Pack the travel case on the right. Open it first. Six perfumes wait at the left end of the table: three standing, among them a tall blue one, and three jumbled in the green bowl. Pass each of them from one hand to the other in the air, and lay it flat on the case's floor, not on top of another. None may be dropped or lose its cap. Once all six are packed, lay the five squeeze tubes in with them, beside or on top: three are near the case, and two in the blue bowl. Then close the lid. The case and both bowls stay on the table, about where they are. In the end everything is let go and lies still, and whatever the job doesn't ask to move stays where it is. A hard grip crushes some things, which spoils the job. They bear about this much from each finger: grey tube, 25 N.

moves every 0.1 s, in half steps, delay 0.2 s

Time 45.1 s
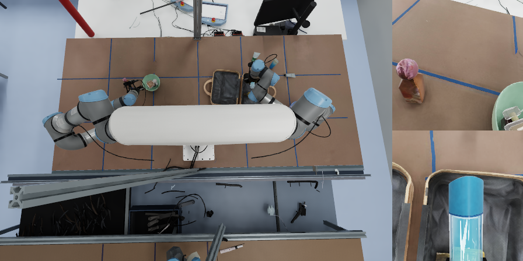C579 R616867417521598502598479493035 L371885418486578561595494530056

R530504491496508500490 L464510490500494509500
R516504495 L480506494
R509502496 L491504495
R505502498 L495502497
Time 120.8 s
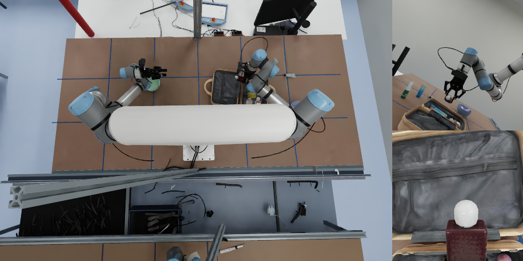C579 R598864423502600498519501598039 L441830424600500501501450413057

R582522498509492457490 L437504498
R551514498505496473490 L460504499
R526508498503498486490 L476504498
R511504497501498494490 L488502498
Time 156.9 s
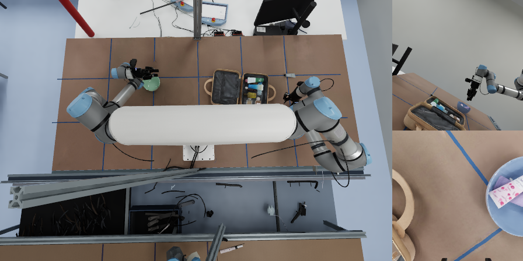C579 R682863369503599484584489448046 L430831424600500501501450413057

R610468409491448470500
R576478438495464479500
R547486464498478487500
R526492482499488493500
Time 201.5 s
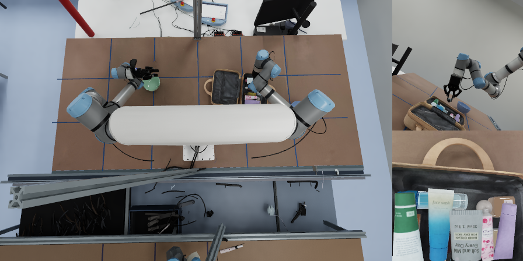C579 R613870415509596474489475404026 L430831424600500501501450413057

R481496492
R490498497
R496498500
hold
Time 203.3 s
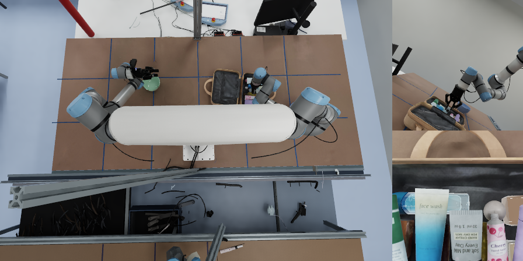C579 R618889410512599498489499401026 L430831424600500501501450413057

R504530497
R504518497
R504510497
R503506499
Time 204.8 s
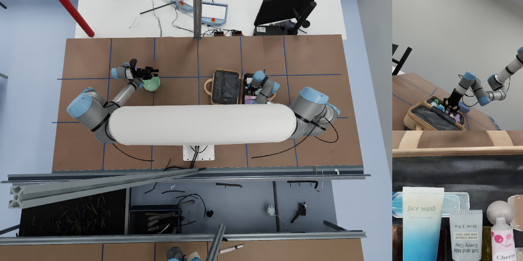C579 R619895410512599498488500401030 L430831424600500501501450413057

R500448500
R483412502497492496500
R465384502494486494500
R417402503485468485500
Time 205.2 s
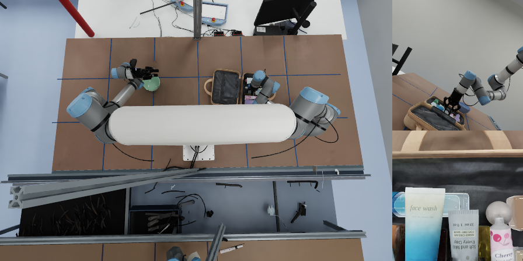C579 R618891410512599498489500401034 L430831424600500501501450413057

R372426502478450477500
R335454503471436469500
R311474502467426464500
R300484502463420462500
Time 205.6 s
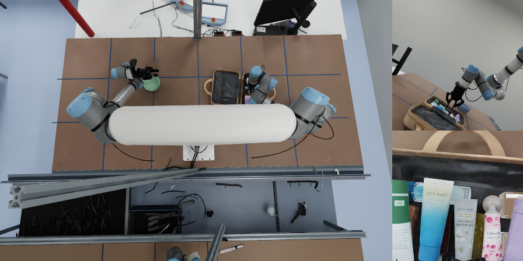C579 R608880410519598494503494400034 L430831424600500501501450413057

R295490502463418460500
R293490501463416460500
R291490502463416460500
R289490501462416461500
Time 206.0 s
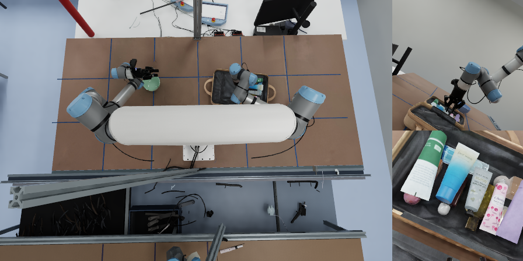C579 R584879411538592490533476408034 L430831424600500501501450413057

R288490503462416461500
R288490503462416461500
R288490503463416460500
R287490504463416460500
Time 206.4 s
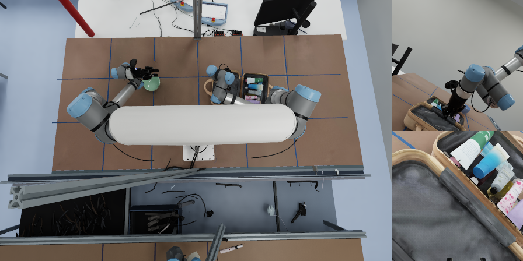C579 R563878412553584492554459426034 L430831424600500501501450413057

R287490504463416460500
R290490504464418461500
R294490504465420463500
R325492502469432468500
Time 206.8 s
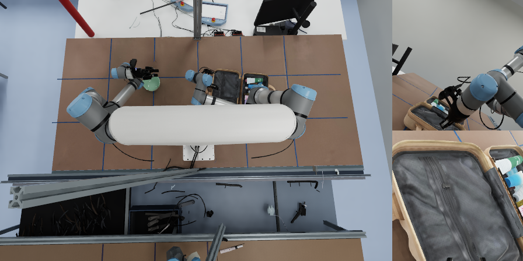C579 R534877413569572502567437460034 L430831424600500501501450413057

R351494503476442473500
R398494500483460482500
R435496499490476490500
R464498499494486494500
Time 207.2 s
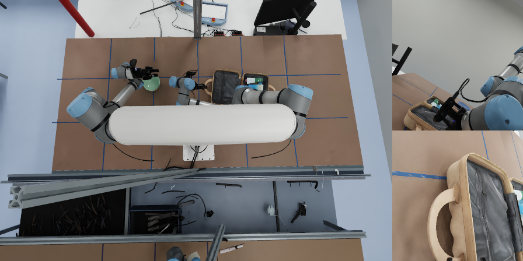C579 R514877414576563514565425487034 L430831424600500501501450413057

R480500499496494498500
R489500499
R492500498
R494500499
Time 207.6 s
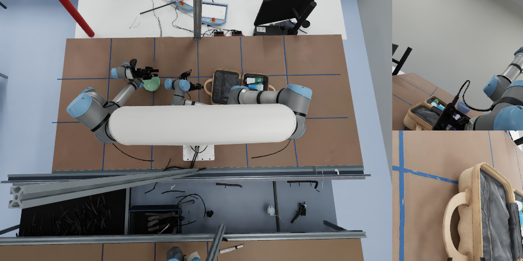C579 R511876414577562517564423492034 L430831424600500501501450413057

hold
hold
hold
hold
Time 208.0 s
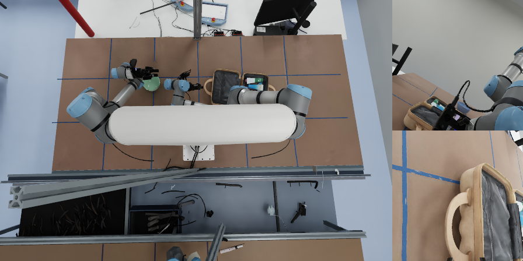C579 R510876414577562517564423493034 L430831424600500501501450413057

hold
R509518514
R513534527
R524560549
R535578566
R548582564
R557580555
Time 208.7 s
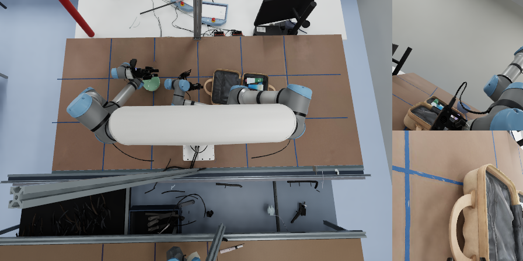C579 R510881417576562517564424493034 L430831424600500501501450413057

R560570541
R562560528
R558550522
R554542517
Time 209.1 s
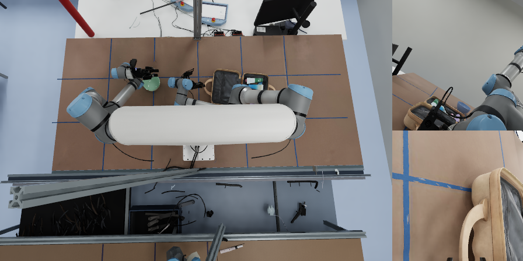C579 R516890423576562517564424493034 L430831424600500501501450413057

R539528512
R527518510
R517510507
R511506506
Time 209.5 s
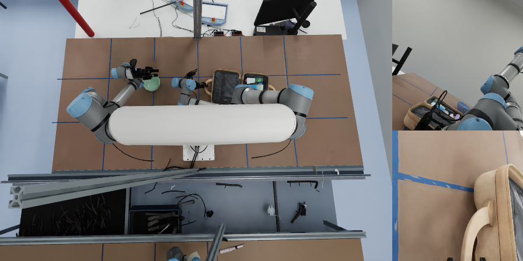C579 R522895424576562517564423493034 L430831424600500501501450413057

R509504505
R507502504
R505502503
R504500502
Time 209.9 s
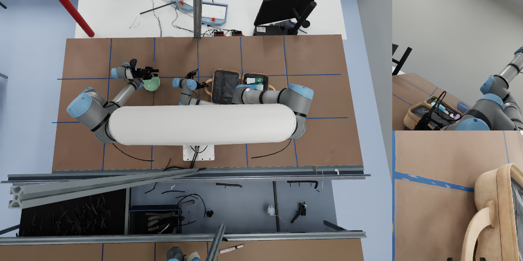C579 R522895425576562517564423493034 L430831424600500501501450413057

hold
hold
hold
hold
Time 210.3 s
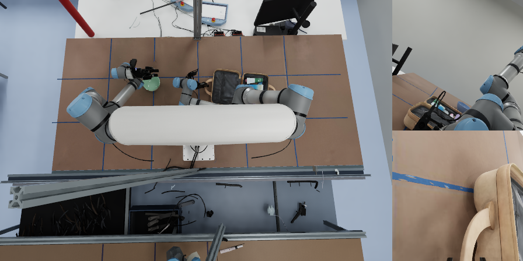C579 R523895425577562517564423493034 L430831424600500501501450413057

R498474499500500500486
R498446499501500503486
R503402499501500507486
R507364499502500510490
R522336498501500512494
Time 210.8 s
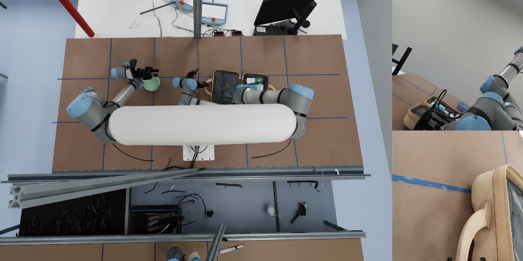C579 R523891425576563517565424493025 L430831424600500501501450413057

R533320497502500513500
R548316494501500514500
R563314493502500517500
R578320489502500526500
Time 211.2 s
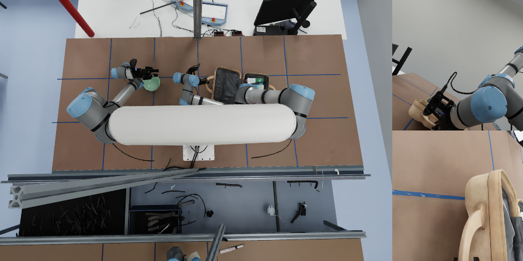C579 R525872425573567517568427492020 L430831424600500501501450413057

R590324489503500533500
R605334486503500540500
R617342485506500544500
R629352483507500547500
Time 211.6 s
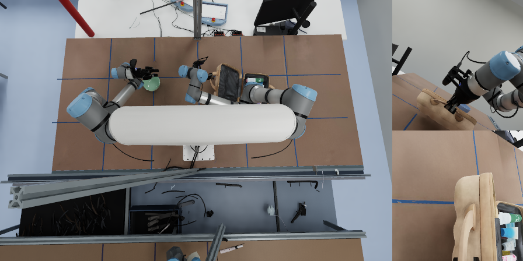C579 R534850424565574518576436491020 L430831424600500501501450413057

R639362481506500548500
R651376481506500548500
R660386481506500548500
R668402478506500548500
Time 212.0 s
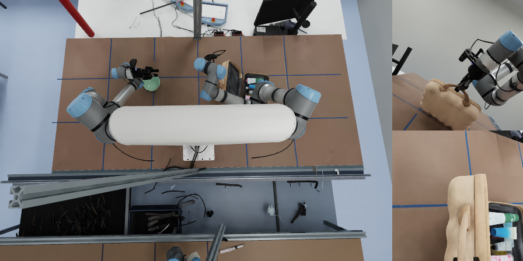C579 R549833423549585520587452490020 L430831424600500501501450413057

R673412477506500548500
R680430476506498548500
R683442475506498548500
R688460475506498548500
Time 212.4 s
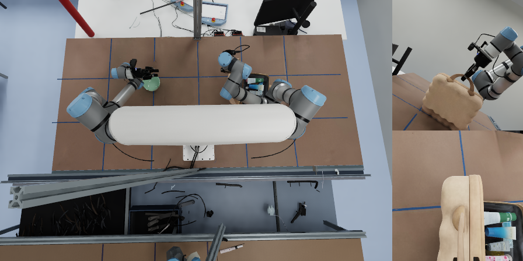C579 R570822421531593522595471489020 L430831424600500501501450413057

R689472473506500548500
R690490474507500551500
R690504474507500551500
R687522472508500549500
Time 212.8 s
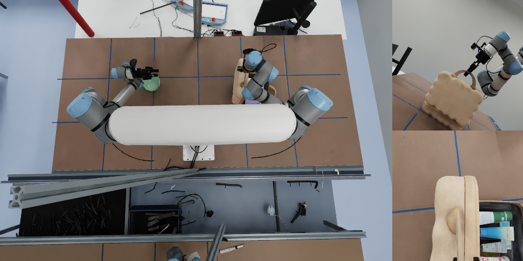C579 R593818418511596524599491488020 L430831424600500501501450413057

R684536473506498548500
R678552472506498548500
R675566473505498546500
R665580475505500546500
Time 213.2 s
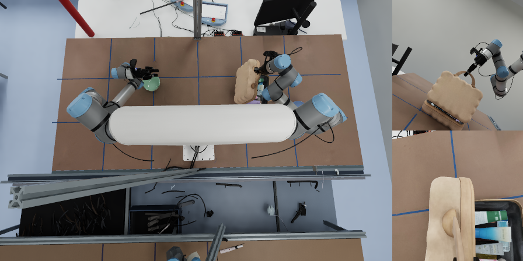C579 R615821416491596526599512488020 L430831424600500501501450413057

R659592474505500546500
R646602476505500546500
R638612476506500544500
R626620476504500543500
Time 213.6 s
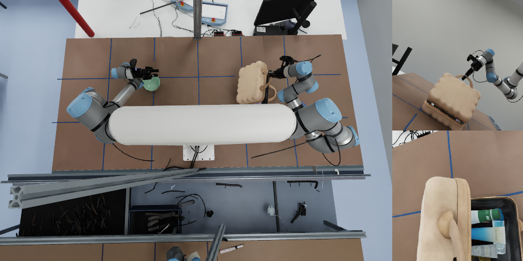C579 R635830414473592529594531489020 L430831424600500501501450413057

R616626478503500540500
R609640479502500535500
R603652480503500529500
R588658483501500523500
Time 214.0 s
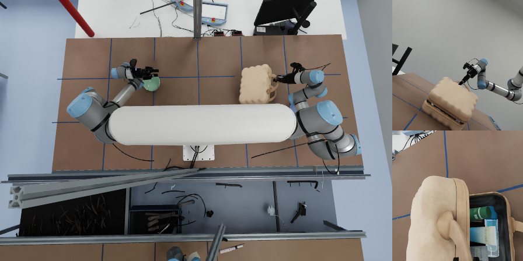C579 R650845412457585531587548490020 L430831424600500501501450413057

R576660486501498519500
R558640490501500514500
R543620491501500512500
R531600494502500510500
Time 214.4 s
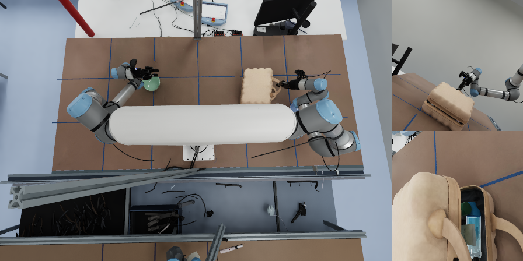C579 R660864410449580531582556490020 L430831424600500501501450413057

R521586495501500507500
R515578497501500507500
R512576499501500507500
R507572499502500505500
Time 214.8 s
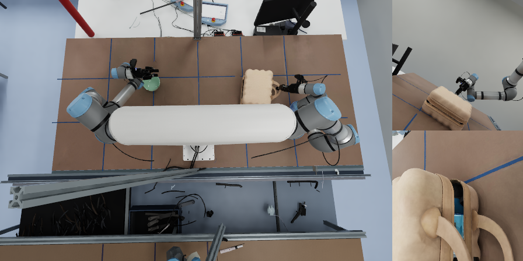C579 R664876410446578532580559490020 L430831424600500501501450413057

R507570499502500505500
R503552499
R500536500
R500520500
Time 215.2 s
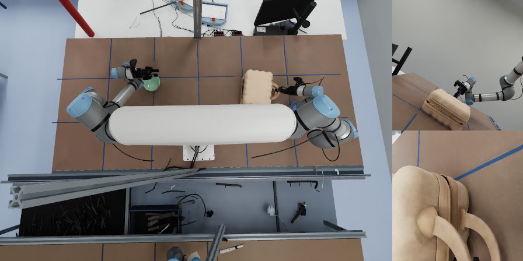C579 R665884409445577532579561491020 L430831424600500501501450413057

R497510501
R497506501
hold
hold
